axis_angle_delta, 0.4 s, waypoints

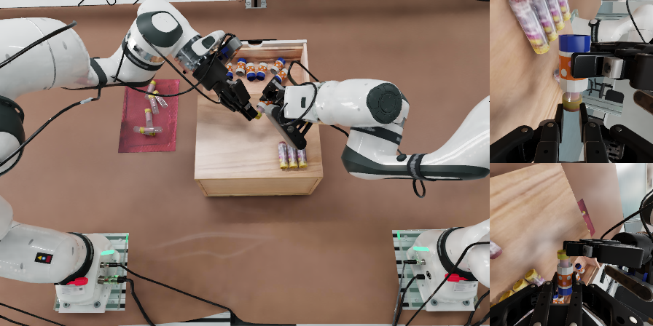R 372 -18 291, 42 53 -74, 46 58 67, 28. L 336 28 293, -61 -68 -41, -21 -36 91, 20. Camera -50 27 1046, 32 2 -95, -1 -100 -3

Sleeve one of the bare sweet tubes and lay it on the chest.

right position: -0.2 0.0 -0.1; rotation: -0.89 0.17 0.43 0.4; gripper: 0.0
left position: 0.5 -0.1 -0.4; rotation: -0.53 -0.45 -0.72 1.7; gripper: 0.0
